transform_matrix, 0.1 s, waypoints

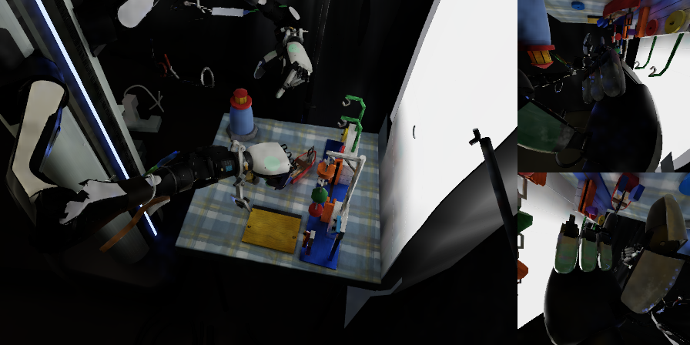R 418 -38 92, -9 64 -76, -90 -38 -21, 49, tips 48 114 70, 59 47 83, 27 85 -4, 45 78 -12, 57 81 -32. L 358 262 144, -68 -72 -16, 72 -69 3, 89, tips 31 -132 75, 37 -17 85, 18 -76 6, 34 -76 -8, 48 -75 -21. Camera 505 -573 815, -13 59 -79, 98 21 0
right matrix: 0.427 -0.900 -0.089 0.418 -0.667 -0.380 0.641 -0.038 -0.611 -0.214 -0.762 0.092; gripper: 0.049; thumb: 0.048 0.114 0.070; index: 0.059 0.047 0.083; middle: 0.027 0.085 -0.004; ring: 0.045 0.078 -0.012; little: 0.057 0.081 -0.032
left matrix: 0.131 0.724 -0.677 0.358 0.092 -0.689 -0.719 0.262 -0.987 0.032 -0.157 0.144; gripper: 0.089; thumb: 0.031 -0.132 0.075; index: 0.037 -0.017 0.085; middle: 0.018 -0.076 0.006; ring: 0.034 -0.076 -0.008; little: 0.048 -0.075 -0.021

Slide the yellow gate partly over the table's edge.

right matrix: 0.204 -0.978 -0.030 0.425 -0.742 -0.175 0.647 -0.058 -0.638 -0.110 -0.762 0.076; gripper: 0.046; thumb: 0.048 0.115 0.070; index: 0.059 0.046 0.083
left matrix: 0.132 0.725 -0.676 0.359 0.094 -0.688 -0.720 0.261 -0.987 0.031 -0.159 0.143; gripper: 0.095
